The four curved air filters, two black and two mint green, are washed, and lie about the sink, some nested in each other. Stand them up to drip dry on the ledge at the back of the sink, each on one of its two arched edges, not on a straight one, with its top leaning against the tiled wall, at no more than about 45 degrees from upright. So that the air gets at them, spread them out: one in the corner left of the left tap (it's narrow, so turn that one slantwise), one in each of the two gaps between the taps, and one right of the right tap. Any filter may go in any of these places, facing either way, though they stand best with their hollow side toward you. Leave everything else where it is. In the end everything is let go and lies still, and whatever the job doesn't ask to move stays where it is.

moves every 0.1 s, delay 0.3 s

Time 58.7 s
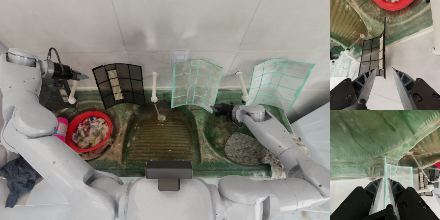C561 R566703376440556558422478441028e620646265 L400653390553574542422522559044e403601293

R515510477 L503496467
R521515465499500499514 L502496481
R522514459498500499514 L502496494e501494493
R518503455498500499508 Le503495501
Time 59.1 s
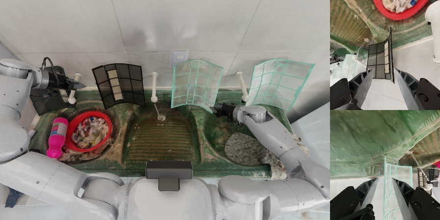C561 R568704373440554558423478441031e621642262 L400652376553574542423522560046e398595280

R513491455
R508485459 L502498501
R507485464 L502498501
R504492478
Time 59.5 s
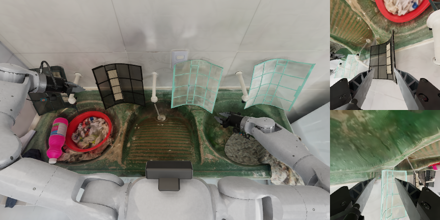C561 R574704357439554559423477441045e623629254 L400652374554573542423522560046e397594276

R502498491
R500501498
R499501498
hold
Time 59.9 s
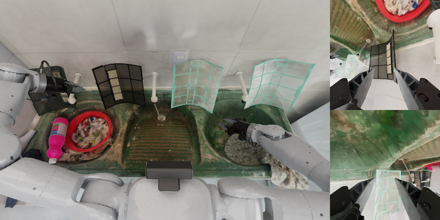C561 R576700348440555558422478441045e622617249 L400651375554573542423522560046e397594276

hold
hold
hold
hold
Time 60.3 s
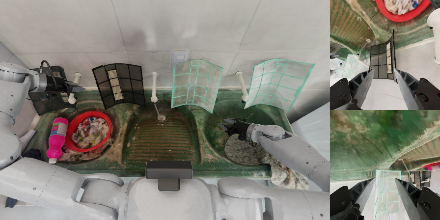C561 R575700348440555558422478441045e622617249 L400651375554573542423522560046e397594276

hold
hold
hold
hold
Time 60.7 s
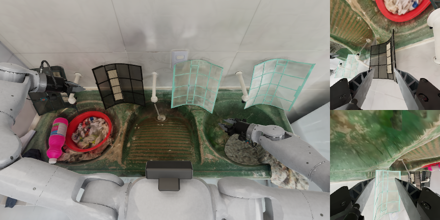C561 R575700348440555558422478441045e622617249 L400651375554573542423522560046e397594276

hold
hold
hold
hold
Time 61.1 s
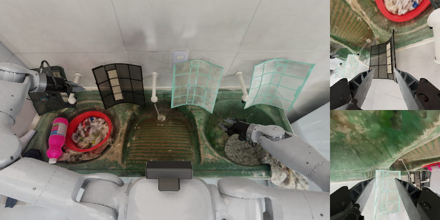C561 R575700348440555558422478441045e622617249 L400651375554573542423522560046e397594276

done
